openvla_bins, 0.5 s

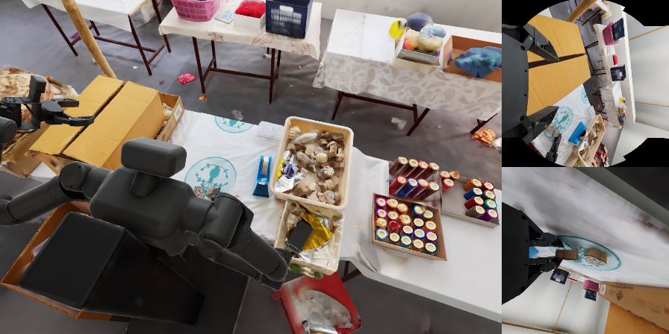R -158 116 1288, 0 -53 85, -28 -81 -51, 23. L -613 -214 1026, 55 -20 81, 73 59 -34, 108. Camera 1190, 0 -53 -85

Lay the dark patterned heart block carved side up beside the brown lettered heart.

130 130 125 128 128 128 91 128 128 128 128 128 128 255
